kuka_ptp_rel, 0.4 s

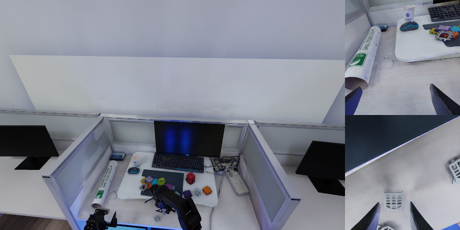R joints 43 124 96 -56 12 69, 343 -29 29, 18 -9 -98, -45 -90 0, 39. L joints -2 2 1 -11 -5 4, 240 303 118, 96 3 -27, 1 -100 -7, 87. Camera -268 -144 1121, 86 9 -50, 10 -99 0

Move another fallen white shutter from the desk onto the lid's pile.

R: PTP_REL {A1 0.06, A2 0.10, A3 -0.05, A4 0.14, A5 0.02, A6 0.08}
R: GRIP(38.6)
